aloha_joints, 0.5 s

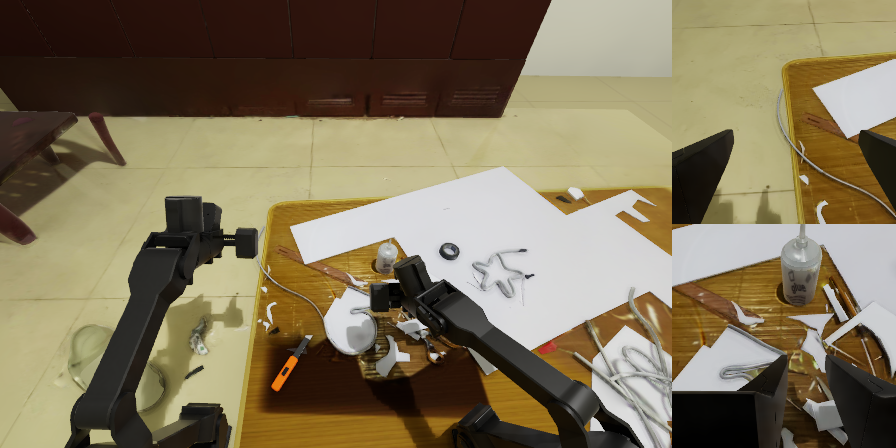R joints 33 69 51 -32 18 23, 300 -149 155, 67 7 -73, 7 -100 -3, 25. L joints -1 70 75 -43 0 1, 357 275 290, 79 -2 -61, -2 -100 -1, 85. Camera -93 16 817, 68 0 -73, 1 -100 1
[-0.012, 1.214, 1.312, -0.750, 0.008, 0.011, 0.99, 0.581, 1.205, 0.886, -0.567, 0.318, 0.407, 0.29]

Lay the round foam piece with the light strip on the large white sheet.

[-0.012, 1.214, 1.312, -0.750, 0.008, 0.011, 0.99, 0.741, 1.434, 0.700, -0.270, 0.340, 0.572, 0.30]
